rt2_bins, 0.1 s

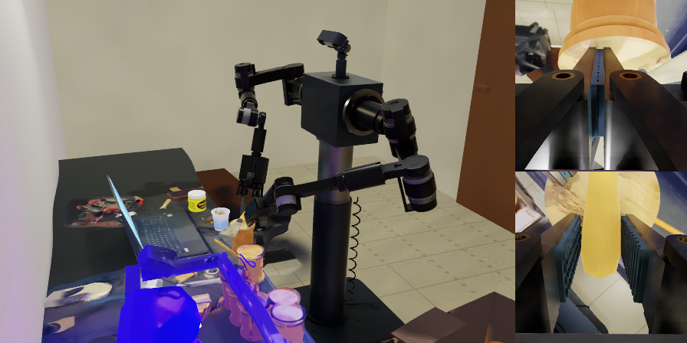R 412 95 143, 29 32 -90, 72 -69 -1, 25. L 424 159 129, 6 -72 -69, 100 9 0, 0. Camera 954 1671 907, -33 -88 -34, -94 35 0

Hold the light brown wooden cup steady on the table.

0 128 128 126 128 128 128 210 128 128 129 128 128 129 255
